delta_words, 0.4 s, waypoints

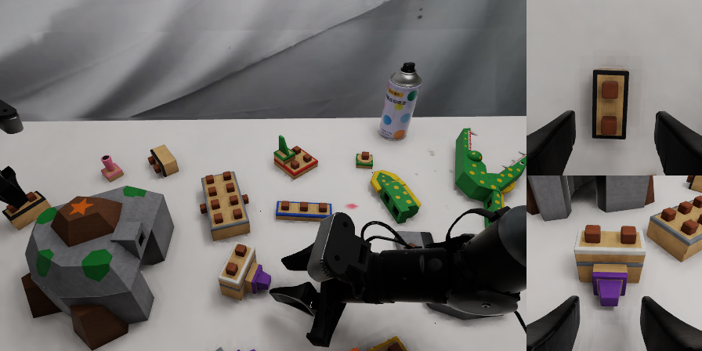R 11 430 256, -81 49 30, 34 -1 94, 43. L -446 396 413, 10 98 16, 81 2 -59, 57. Camera 471, -3 68 73, 100 5 0

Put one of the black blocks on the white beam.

R right 0 tipaway 0 open 1 L left 6 down 12 away 3 cw 1 close 1
